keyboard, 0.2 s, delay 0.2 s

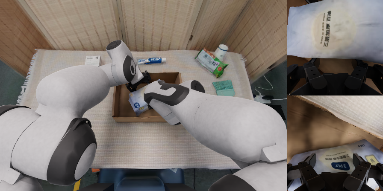R 69 784 290, -37 91 16, -87 -28 -41, 76. L -4 787 391, 35 93 -14, -82 24 -51, 68. Camera 852, 0 92 40, 100 0 0

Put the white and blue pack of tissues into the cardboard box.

R> d5 r9 s8 L> a4 r9 w7
